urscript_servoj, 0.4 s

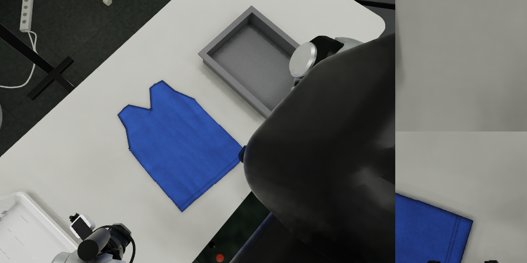R joints -56 -35 107 -119 -8 91 111, 127 -122 64, 31 -10 -94, -94 -18 -29, 31. L joints -26 84 -40 -126 53 63 32, 256 321 179, 14 2 -99, 3 -100 -2, 32. Camera 176 81 922, 16 -17 -97, -73 -68 0
servoj([-0.9747, -0.6194, 1.8725, -2.0837, -0.1389, 1.5837, 1.9445]) # right
rq_move(167) # right
servoj([-0.4602, 1.4743, -0.7021, -2.2048, 0.9269, 1.1030, 0.5577]) # left
rq_move(164) # left

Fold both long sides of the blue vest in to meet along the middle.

servoj([-1.2266, -0.8189, 1.7746, -2.1089, -0.4683, 1.3161, 1.2755]) # right
rq_move(165) # right
servoj([-0.6887, 1.0421, -0.8352, -1.9630, 0.7724, 1.2997, 0.5816]) # left
rq_move(167) # left
